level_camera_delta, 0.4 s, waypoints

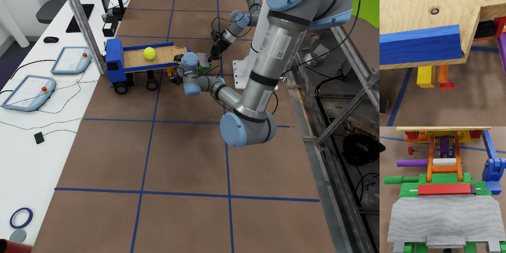R 127 923 1166, -56 82 -10, -18 0 98, 0. L -71 935 969, -23 88 41, 97 17 18, 0. Camera 998, 0 82 57, 100 0 0

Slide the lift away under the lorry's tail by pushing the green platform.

R478503497501500500500 L500500500
